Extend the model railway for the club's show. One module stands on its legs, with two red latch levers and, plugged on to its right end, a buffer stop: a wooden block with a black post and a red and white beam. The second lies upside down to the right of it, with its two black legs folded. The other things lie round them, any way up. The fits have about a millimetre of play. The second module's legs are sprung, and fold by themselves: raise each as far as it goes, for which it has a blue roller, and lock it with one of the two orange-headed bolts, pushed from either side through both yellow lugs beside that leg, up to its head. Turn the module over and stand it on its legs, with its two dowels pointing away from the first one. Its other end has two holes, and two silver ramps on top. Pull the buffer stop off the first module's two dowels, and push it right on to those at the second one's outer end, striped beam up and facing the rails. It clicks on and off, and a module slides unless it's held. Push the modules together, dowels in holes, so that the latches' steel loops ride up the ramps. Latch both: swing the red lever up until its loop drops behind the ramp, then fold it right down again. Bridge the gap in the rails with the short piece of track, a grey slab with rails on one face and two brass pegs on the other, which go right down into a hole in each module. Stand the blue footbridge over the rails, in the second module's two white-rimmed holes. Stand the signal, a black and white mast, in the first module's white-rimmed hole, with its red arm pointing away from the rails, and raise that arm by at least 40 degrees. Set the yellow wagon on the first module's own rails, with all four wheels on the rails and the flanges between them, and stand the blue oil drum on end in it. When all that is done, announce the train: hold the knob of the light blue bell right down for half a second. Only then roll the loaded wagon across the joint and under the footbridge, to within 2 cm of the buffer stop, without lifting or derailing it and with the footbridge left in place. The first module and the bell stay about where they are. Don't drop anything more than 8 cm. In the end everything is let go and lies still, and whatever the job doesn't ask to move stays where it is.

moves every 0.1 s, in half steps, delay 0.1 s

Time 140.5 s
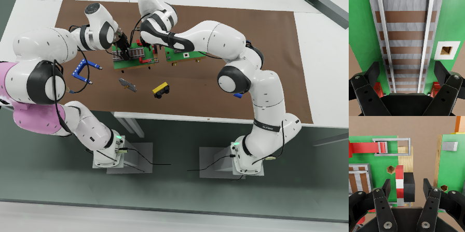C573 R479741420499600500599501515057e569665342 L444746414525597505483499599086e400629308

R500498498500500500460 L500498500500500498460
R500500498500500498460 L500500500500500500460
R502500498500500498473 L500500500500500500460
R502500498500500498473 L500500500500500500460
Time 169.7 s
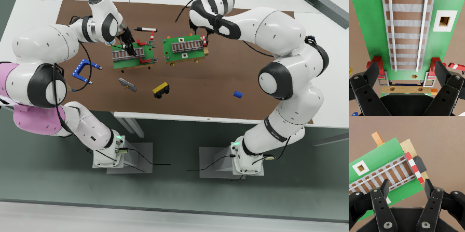C573 R544723429506600504594496466063e598637324 L450736415525597504482501598087e401629306

R460516504492552508509 L443506491
R460518504492554508505 L466500496
R458518504492554508509 L484494503504504500500
R458520506492554508500 L490492507504504500500
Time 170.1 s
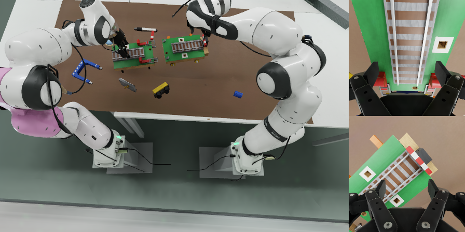C573 R539724428505600503582498443072e597637325 L443738413526597503482501598087e398629304

R458520506494554508510 L490492509504504500500
R458522506494554508506 L490492509504504500500
R458524508494554508511 L490492509
R459526510496554508505 L492492506
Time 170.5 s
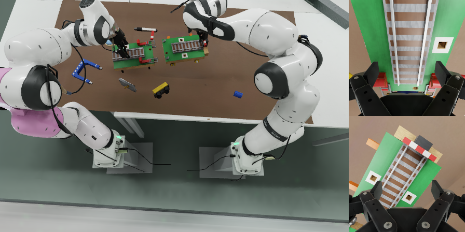C573 R535726427504600502563499423082e595638326 L442738413526597503483501599087e398629303

R457532511496554508505 L496492506
R457536511496554508500 L500496504
R459542510496550508500 L502498504
R463544510494544508500
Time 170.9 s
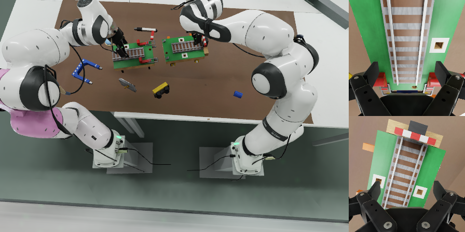C573 R530729426504600503540501408087e593639326 L441737413526596505484500599087e397629303

R469540510494536508500
R477538511494526508500
R481534511496518508500
R485532511496512506500
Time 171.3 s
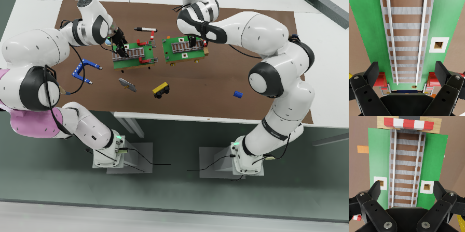C573 R527733426503600502524502403087e591641328 L441737413526596505484500599087e397629303

R486532507496510506500
R488532505494510506500
R488534505494510506500
R490528505494508506500
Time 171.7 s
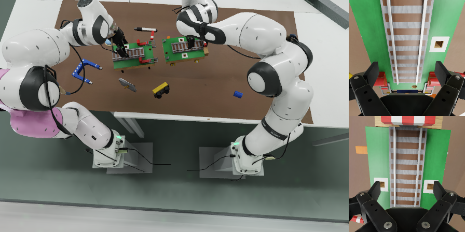C573 R526736427502600502520502402087e591641329 L441737413526596505484500599087e397629303

R492524504496506504500
R492520504496504504500
R492516504496504504500
R492516504496504504500
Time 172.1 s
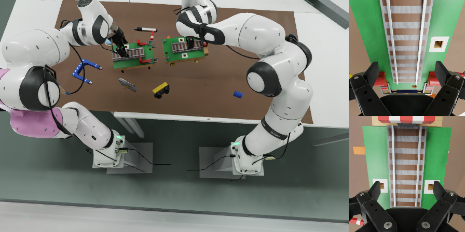C573 R526737427502600502518502402087e591642329 L441737414526596505484499599087e397629303

R494514506496504504500
R494514506496502504500
R494510506
R494504504
